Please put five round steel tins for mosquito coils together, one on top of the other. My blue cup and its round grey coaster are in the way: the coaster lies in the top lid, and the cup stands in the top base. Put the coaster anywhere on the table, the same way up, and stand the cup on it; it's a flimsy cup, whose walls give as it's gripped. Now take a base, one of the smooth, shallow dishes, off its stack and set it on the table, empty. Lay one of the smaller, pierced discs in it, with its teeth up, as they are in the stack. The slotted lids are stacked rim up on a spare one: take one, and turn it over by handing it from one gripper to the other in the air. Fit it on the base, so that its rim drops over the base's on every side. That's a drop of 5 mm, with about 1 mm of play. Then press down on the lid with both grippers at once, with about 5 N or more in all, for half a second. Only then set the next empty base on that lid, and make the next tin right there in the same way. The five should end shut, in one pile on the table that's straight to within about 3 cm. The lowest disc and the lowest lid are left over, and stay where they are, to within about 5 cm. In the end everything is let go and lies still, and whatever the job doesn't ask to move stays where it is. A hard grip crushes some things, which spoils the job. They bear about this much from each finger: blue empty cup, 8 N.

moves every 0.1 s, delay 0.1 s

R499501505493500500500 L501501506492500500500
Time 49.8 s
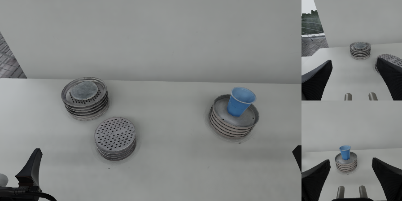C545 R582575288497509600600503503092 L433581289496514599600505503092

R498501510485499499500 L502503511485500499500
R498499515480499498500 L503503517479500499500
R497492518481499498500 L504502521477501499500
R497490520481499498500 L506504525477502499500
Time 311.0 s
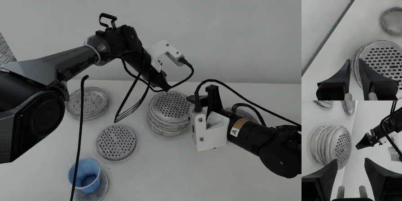C545 R528589328451539578479408533059 L511597360550581531551501414016

L502498494
R501502501 L501499496
hold
hold
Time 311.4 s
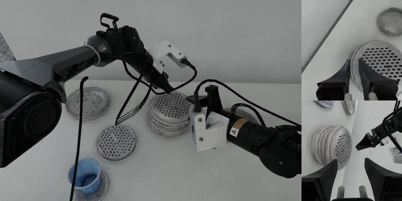C545 R528590328451539578479408533059 L512596358550581531551501414016

L498501501
L498501502
L498500501
hold
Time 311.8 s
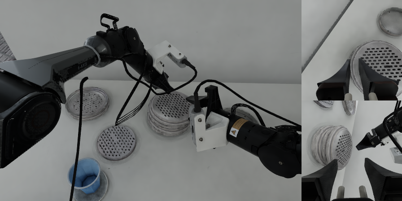C545 R528590328451539578479408533059 L511596358549581531552501415016

hold
hold
hold
R497506505500500500466 L501505498
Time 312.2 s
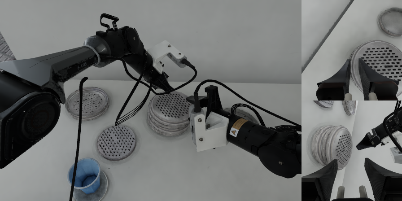C545 R528590328451539578479408533059 L511596358549581532553501415016

R493512510500500500466 L502509496
R491515513500500501479 L504512494
R491512513 L505511493
R493507511 L505508494
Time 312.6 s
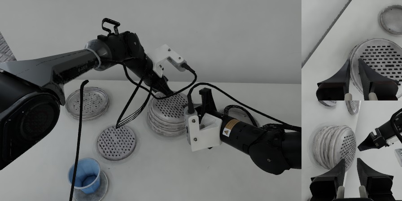C545 R526596331452542577478409535026 L511599356548582532554501416016

R496506506 L503507496499501500500
R499505502501500501500 L501508497
R500504500500500500500 L500509497498502501500
R501503499 L500508497
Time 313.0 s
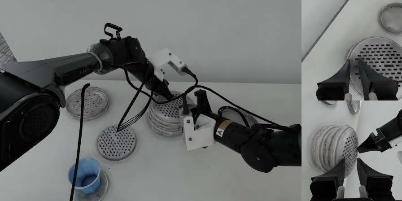C545 R525598333451541577478409534026 L512601355548582531554501416016

R502506498498500499500 L500508497
R503508497497500498500 L499511495497502502500
R503511496496501498500 L499513494497502502500
R504512495496501497500 L499513494496502502500
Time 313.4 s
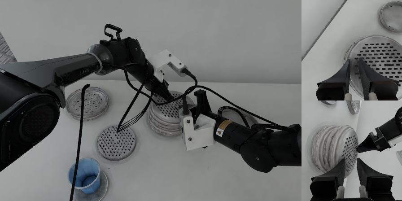C545 R525598333451541577478409534026 L512601355548582531553501415016

R503511496496500497500 L499513495496502502500
R503511496496500497500 L499513495497502502500
R503511495496500498500 L499513494497502502500
R504511496496500498500 L499513494496502502500
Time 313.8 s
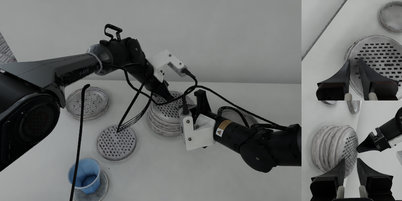C545 R525598333452541577478409534026 L512601355548582531553501415016

R503511495496500498500 L499513495496502502500
R503510496496500498500 L499512495497502502500
R503510496496500498500 L499512495497502502500
R503509496497500498500 L499511495497502502500
R503508496497500498500 L499510495497502502500
R503508497497500498500 L499510496497501501500
R503508497497500498500 L499509496497501501500
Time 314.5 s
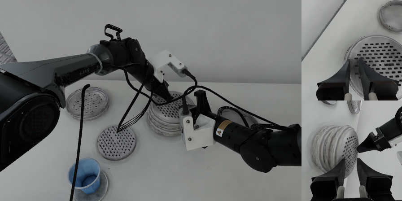C545 R525598333452541577478409535025 L512601355548582531552501415016

R502507497 L499508496497501501500
R502507497 L499508496497501501500
R502506497 L499507497
R502506498 L499506498
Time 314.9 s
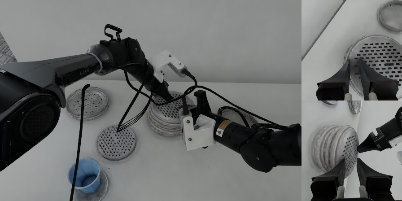C545 R525598333452542577478409535025 L512602355548582531552501415016

R502506498 L499506498
R502506498 L499506498
R502506498 L499506498
R502505498 L499506498
R502505498 L499506498
R502505498 L499505498
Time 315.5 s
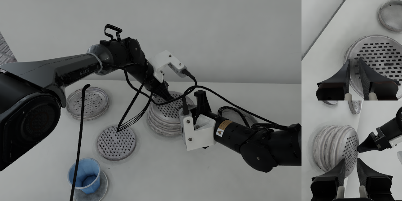C545 R525598332452542577477409536025 L512602355549582530552501415016

R501505498 L499505498
R501505498 L499505499
R501504499 L499505499
R501504499 L499505499
R501504499 L499504499
R501503499 L499505499
R501503499 L499505499
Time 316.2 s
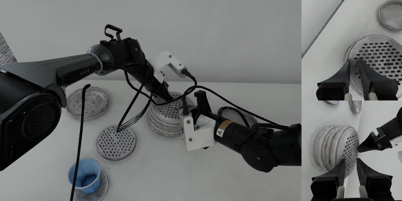C545 R525599332452543577477410536025 L512602355549582529552500414016

R500503499 L499504499
R500504499 L499505498
R500503499 L499504499
R500504499 L499505499
R500504499 L499505499
R500503499 L499505499
R500504499 L499505499
R498483502503500502500 L501485502502499499500
R497463505506500504500 L503465506504497497500
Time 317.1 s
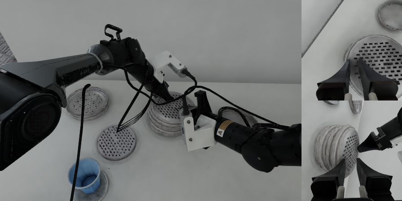C545 R525599332452543576477410537025 L512602354549583529551500414016

R500456500503503508500 L499451508503490495500
R501449497501505514500 L494437511503482493500
R504444497500508520500 L490442511503480493500
R506441499500511523500 L487449508504481493500
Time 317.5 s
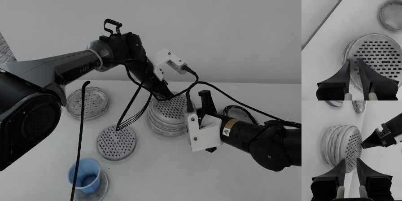C545 R528595328455550573481414547025 L509598354544585528561494421016

R512452504498513522500 L484460505503483495500
R517464510496515520500 L482469503502484496500
R521474514495516518500 L480473503501484497500
R521478515496516516500 L479475503501484497500
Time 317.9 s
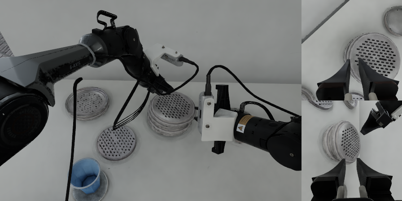C545 R535593326460556573502421562025 L504597351539588528572490431016

R520478516497516515500 L478475503502484497500
R520479517497516515500 L478476503502484497500
R520479518497517515500 L478477503502484497500
R519478519498518515500 L479478503502484498500
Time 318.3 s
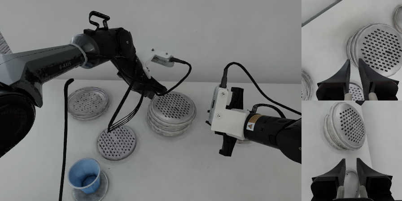C545 R545597325470566569522434572025 L497599348533591526581487443016

R517477521499518514500 L479480503502483498500
R518477522500518514500 L478481503502483499500
R518478522500519514500 L478482504502484499500
R519480522499519514500 L477482504502484499500
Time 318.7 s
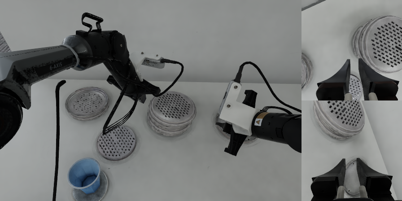C545 R553600326478573565542447574025 L490601345526594524590486458016

R519482523499520513500 L477483503503484499500
R520484523499520512500 L477484503503484500500
R520485523499521512500 L478484503503484500500
R521486523499520510500 L478485504503483500500
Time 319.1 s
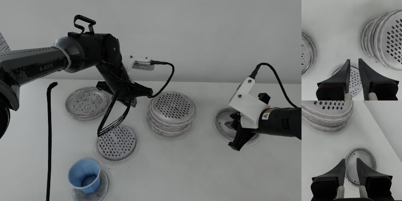C545 R561602327485579559563461567025 L483603342520596521595486473016

R520486523500520510500 L477486503503483501500
R520487523500519509500 L476487503503484501500
R520487523500519509500 L476488503503484501500
R521488523500519509500 L476488503503484501500
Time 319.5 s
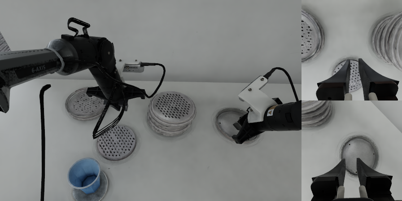C545 R569605327493585552580474554025 L477605339513597519599488490016

R521489523500519509500 L476489502503484502500
R521489523500520509500 L476490502503484502500
R521490523500521508500 L476490502503484503500
R521490522500521508500 L476491502503484503500
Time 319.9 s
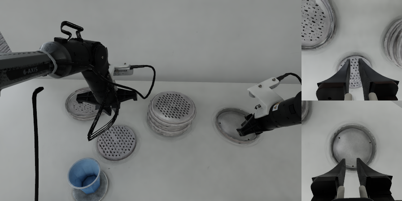C545 R577609328498590543592485537025 L470607336507598516599492506016

R521490522500521508500 L475491502503484503500
R522491522500520507500 L475492502503484503500
R521490521500519506500 L476492502503485503500
R518490521501517505500 L478492503503487503500
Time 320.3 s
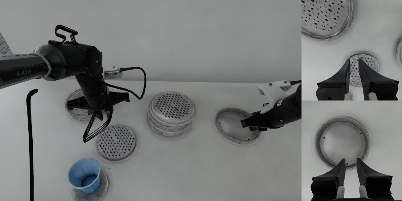C545 R585612329501594533599493515025 L464609333501599513597496522016

R515489520503514504500 L481491504504489503500
R510486519505508503500 L486489506505493503500
R509485519506506502500 L488488506505494503500
R508485519506506502500 L488488506505494503500
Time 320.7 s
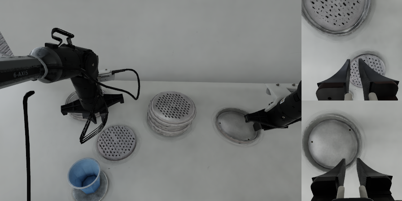C545 R589613330502596528600497502025 L460610332498599511595498530016

R508485519506507502500 L487489506505494503500
R507485519506507502500 L486489506505494502500
R508485519506507502500 L486489506505494502500
R507485519506507502500 L487489506505494502500
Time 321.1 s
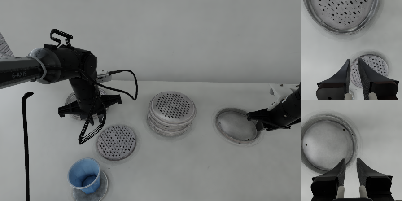C545 R591614330503597525600499494025 L458611331496599510594500535016

R505485519506504501500 L490489507505496502500
R502484518507502500500 L492488508505498502500
R501483518508501500500 L493487509505499502500
R500482518509500500500 L494487509506499502500
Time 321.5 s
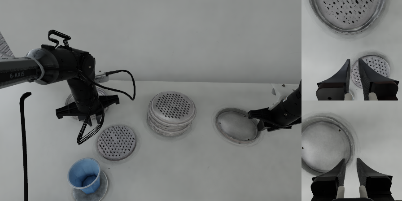C545 R592615330503597523600499490025 L457611331496599510593501538016

R500482518509500500500 L494487509506499502500
R500482518508500500500 L494487510506499502500
R500483516508500500500 L495489508505499502500
R500487512506499500500 L497492506503499501500
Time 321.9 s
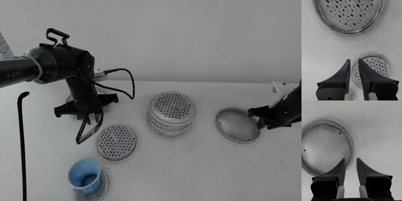C545 R592613333503597526599500490025 L456609332494599512592501538016

R500492507504499500500 L499495505
R500496504 L500498503
R501498502
R501498501
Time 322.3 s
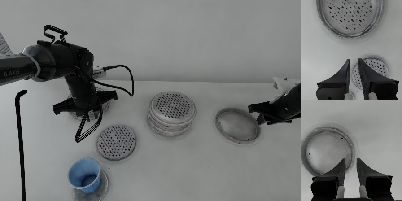C545 R592611334503596529600500490025 L456608333493599514592501539016

hold
hold
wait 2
R501508504
R501515507
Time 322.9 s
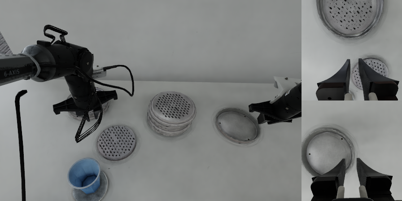C545 R593611335503595530600500490025 L456608333493599514592501539016

R502519509500501499500
R501520507
R501515505
R500513503
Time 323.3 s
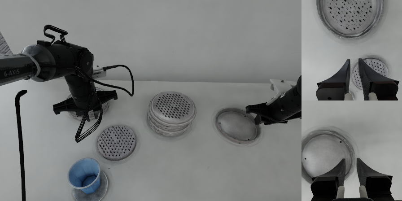C545 R593616337503595530599500489025 L456608333493599514592501539016

R500512502
R500512501
R500513499
R500513498
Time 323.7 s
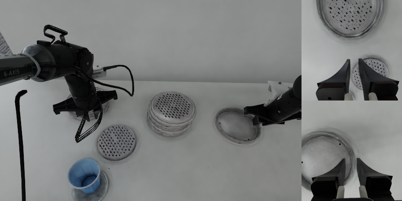C545 R593618339503595531599500489025 L456608333493599514592501539016

R500512496
R499510495
R499508495
R500507495
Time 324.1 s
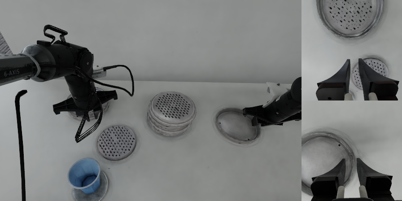C545 R593620339503595531599500489025 L456608333493599514592501539016

R500507495
R499507495
R499506496
R499503498
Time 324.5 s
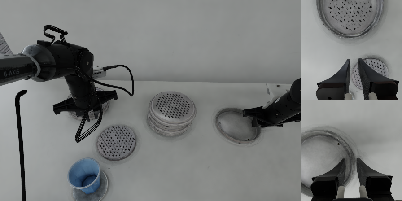C545 R593621338503595530599500489025 L456608333493599514592501539016

hold
hold
hold
R500500500500500500475
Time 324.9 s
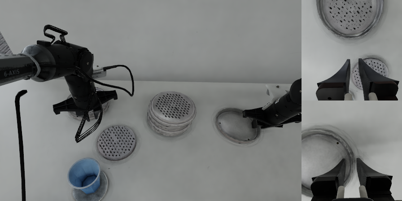C545 R593621338504595530599500489025 L456608333493599514592501539016

R500500500500500500475
R500500500500500500488
hold
hold
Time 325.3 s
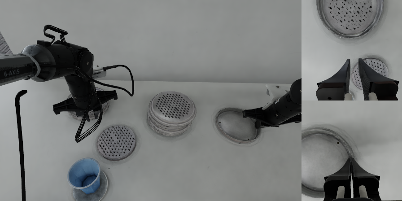C545 R593621338504595530599500489002 L456608333493599514592501539016

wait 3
R500493500
R500486499
R492467501502498500499
R484448504503496500499
R473439508506493500499
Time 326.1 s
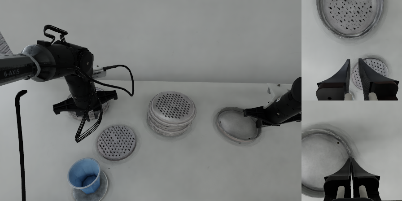C545 R591615338503595530600500491002 L456608333493599514592501539016

R465439509507491500499
R462452509505490501499
R461463509503489501499
R463471508501490500499
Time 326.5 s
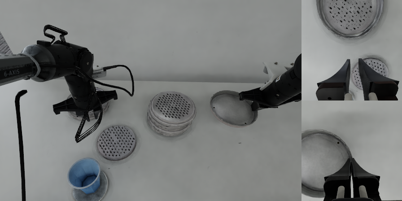C545 R580600341499593536600500502002 L456608333493599514592501539016

R461478508500490500499
R458483509499489501499
R459488510498489500499
R459492510498489500499
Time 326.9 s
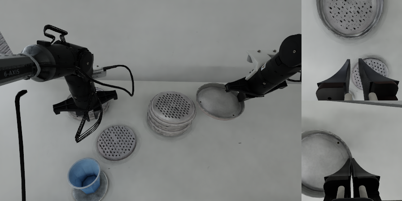C545 R567595345495594535599500514002 L456608333493599514592501539016

R457493510498489500499
R457494510498490500499
R457494510498490500499
R457494509498490500499
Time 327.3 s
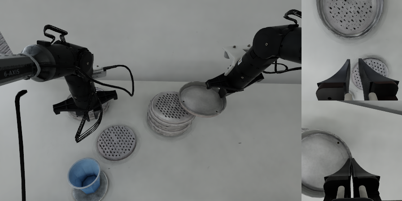C545 R553595348492595532597499526002 L456608333493599514592501539016

R460494508498491500499
R472493505499493500498
R477492504499495501498
R480491503500495501499
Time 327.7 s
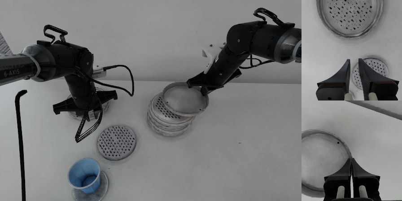C545 R542596351491595528594499534002 L456608333493599514592501539016

R480490503500496501498
R482490503501496501499
R484490502501496501499
R488489501501497501499
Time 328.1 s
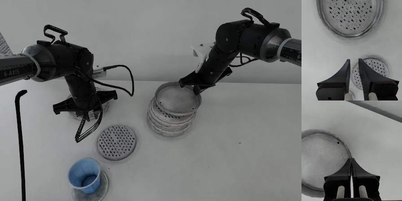C545 R536597353490596528593499538002 L456608333493599514592501539016

R489489501501497501499
R490488501
R490488501501498502499
R491488500501498502498
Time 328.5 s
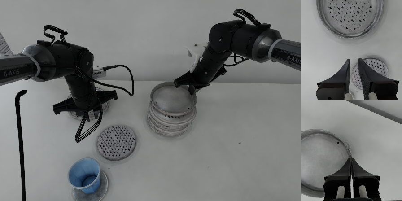C545 R533597354489596527592499539002 L456608333493599514592501539016

R494487499
R496487499
R497486499
R498487499
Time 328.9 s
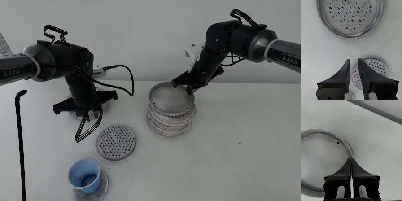C545 R533598354489596527592499540002 L456608333493599514592501539016

R498487499
R498486499
R498488499
R499490499
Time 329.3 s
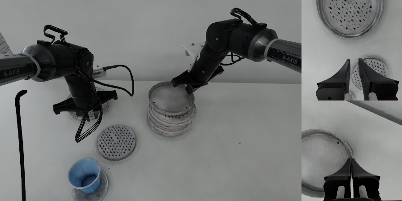C545 R532596354489596527591500540002 L456608333493599514592501539016

R499493499
R500496500
hold
hold
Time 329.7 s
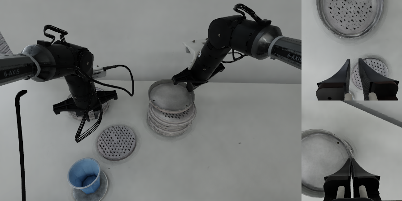C545 R532594353488595528591500541002 L456608333493599514592501539016

hold
R500505500
R499508500
R499511500
R499512500
R500512501
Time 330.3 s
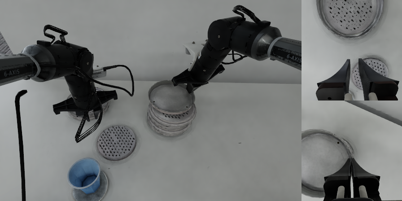C545 R532596353488595527591500541002 L456608333493599514592501539016

R500512502
R499513502
R499510502
R499508502
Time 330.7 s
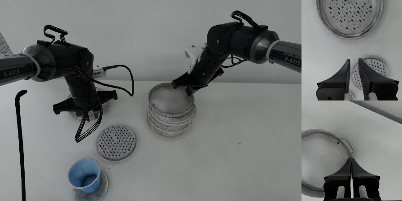C545 R532598353488595528591500541002 L456608333493599514592501539016

R499507502
R500506502
R500506502
R500506502
R499506501
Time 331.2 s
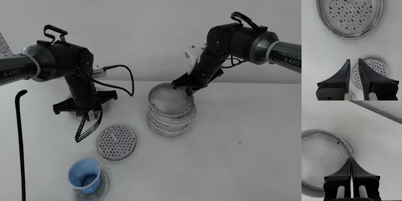C545 R532599353487595528591500541002 L456608333493599514592501539016

R500505500
R500503500
hold
hold
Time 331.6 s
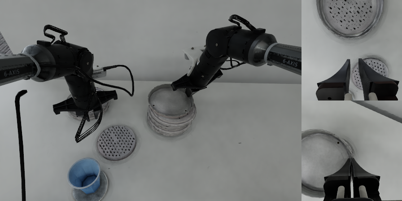C545 R532600353488595528591500541007 L456608333493599514592501539016

hold
R500500500500500500540
R500500500500500500540
R500500500500500500540
R500500500500500499534
R500500500500500500520
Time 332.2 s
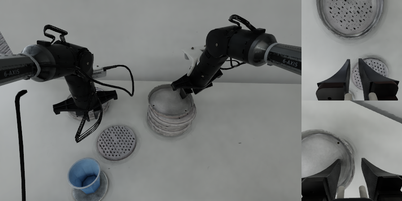C545 R532600353488595528591500541058 L456608333493599514592501539016

R500500500499500500508
hold
hold
hold
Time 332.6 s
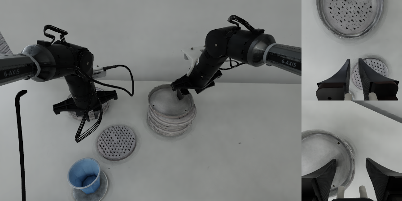C545 R532600353488595528591500541065 L456608333493599514592501539016

R501492499
R501486498
R497478495502497499500
R494472492504494499500
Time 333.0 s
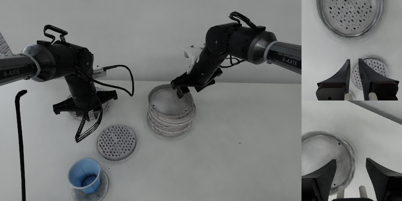C545 R531596353487595528591500541065 L456608333493599514592501539016

R489474487508487499500
R486477485511482498500
R482484482513479497500
R479490481514477497500
